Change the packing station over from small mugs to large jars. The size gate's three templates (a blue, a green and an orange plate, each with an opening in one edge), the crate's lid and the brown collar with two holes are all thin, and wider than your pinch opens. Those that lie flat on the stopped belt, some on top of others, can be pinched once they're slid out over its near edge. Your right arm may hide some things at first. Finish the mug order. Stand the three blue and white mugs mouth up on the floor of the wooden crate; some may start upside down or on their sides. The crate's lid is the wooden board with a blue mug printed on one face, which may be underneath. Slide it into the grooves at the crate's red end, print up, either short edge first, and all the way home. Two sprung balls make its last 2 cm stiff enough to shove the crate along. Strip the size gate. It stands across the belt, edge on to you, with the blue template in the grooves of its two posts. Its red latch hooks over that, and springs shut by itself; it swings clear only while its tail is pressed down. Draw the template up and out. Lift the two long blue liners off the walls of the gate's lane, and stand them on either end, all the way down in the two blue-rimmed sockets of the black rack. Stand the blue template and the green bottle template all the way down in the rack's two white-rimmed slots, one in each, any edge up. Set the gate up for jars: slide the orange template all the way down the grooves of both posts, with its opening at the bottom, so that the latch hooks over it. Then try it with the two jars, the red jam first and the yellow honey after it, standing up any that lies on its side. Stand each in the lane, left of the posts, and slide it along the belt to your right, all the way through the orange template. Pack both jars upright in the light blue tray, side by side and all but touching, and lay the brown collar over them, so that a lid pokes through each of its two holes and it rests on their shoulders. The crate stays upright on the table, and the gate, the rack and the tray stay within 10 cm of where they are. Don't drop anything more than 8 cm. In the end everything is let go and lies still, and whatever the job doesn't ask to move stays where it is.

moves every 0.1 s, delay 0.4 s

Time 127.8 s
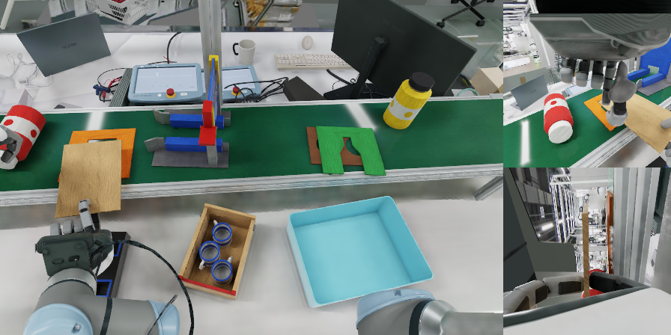C556 R414654327479487597491599511003 L379626333500600501544499590021

R505493500502497501500
R503496501
R501498502
R501499502
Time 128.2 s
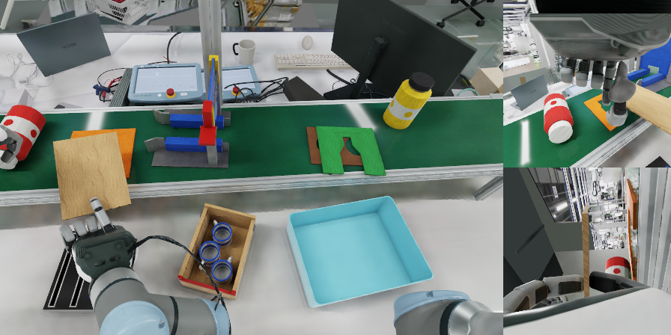C556 R421647325466478592480597516003 L379626333500600501544499590021

hold
hold
hold
hold
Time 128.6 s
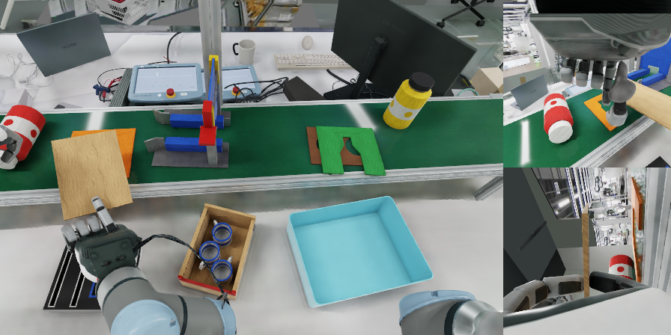C556 R422646325465477591479596516003 L379626333500600501544499590021

hold
R500500501499500501500
R500498505499499503500
R501494510498496506500
R503488516498493509500
R507481522498490513500
R510472526499486516500
